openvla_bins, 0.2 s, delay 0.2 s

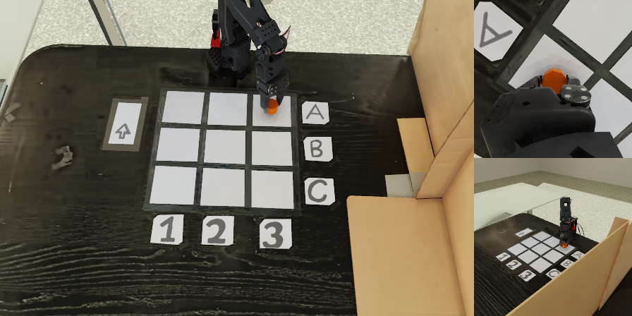R 79 -118 978, 8 63 77, -81 50 -32, 29. Camera 795, 3 -53 -85

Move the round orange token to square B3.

128 143 114 127 136 140 38
